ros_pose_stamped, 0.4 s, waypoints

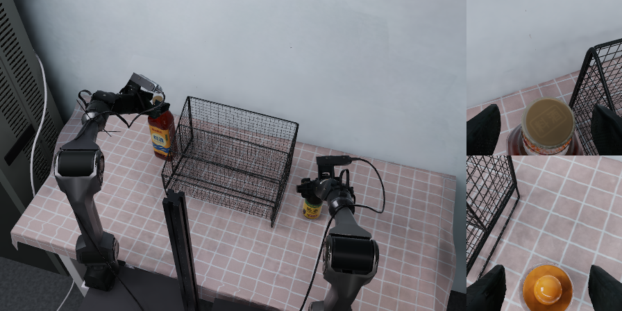R 373 -208 142, 61 20 -77, 32 -95 0, 61. L 465 312 249, 76 -34 -55, -40 -92 2, 64. Camera -447 -192 1223, 61 18 -77, 28 -96 0
right_pose: {position: {x: 0.3727, y: -0.2079, z: 0.1422}, orientation: {x: -0.928, y: -0.155, z: -0.336, w: 0.054}}
right_gripper: {position: 0.0615}
left_pose: {position: {x: 0.4655, y: 0.3119, z: 0.2487}, orientation: {x: 0.861, y: -0.177, z: 0.465, w: 0.104}}
left_gripper: {position: 0.0642}

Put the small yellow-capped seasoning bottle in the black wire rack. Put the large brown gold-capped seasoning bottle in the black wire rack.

right_pose: {position: {x: 0.3736, y: -0.2073, z: 0.1419}, orientation: {x: -0.927, y: -0.153, z: -0.339, w: 0.054}}
right_gripper: {position: 0.0561}
left_pose: {position: {x: 0.4678, y: 0.3102, z: 0.2491}, orientation: {x: 0.863, y: -0.179, z: 0.464, w: 0.093}}
left_gripper: {position: 0.0563}
